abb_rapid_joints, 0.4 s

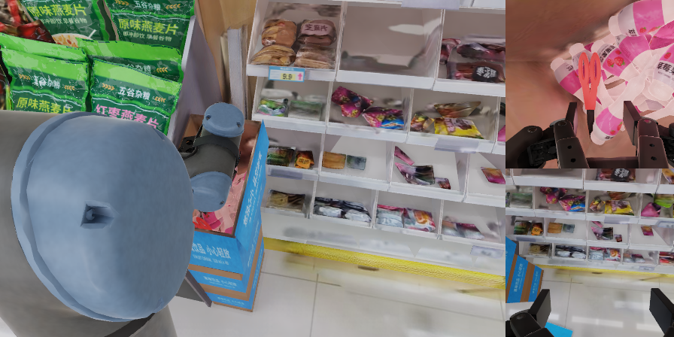R joints -71 -53 -111 -78 82 15, 369 -332 576, 49 2 -87, 2 -100 -1, 88. L joints -90 -110 -126 -39 104 -60, 441 208 119, -9 23 -97, 84 -50 -20, 44. Camera 69 3 900, 52 12 -84, 13 -99 -6
T_ROB_R: MoveAbsJ [-71.3,-53.0,-111.0,-77.6,82.4,14.9], vmax, fine, tool0;
T_ROB_R: g_MoveTo 87.6;
T_ROB_L: MoveAbsJ [-90.0,-110.3,-125.8,-39.5,103.7,-59.8], vmax, fine, tool0;
T_ROB_L: g_MoveTo 44.0;

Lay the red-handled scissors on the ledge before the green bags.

T_ROB_L: MoveAbsJ [-89.8,-112.8,-126.6,-36.7,104.2,-59.6], vmax, fine, tool0;
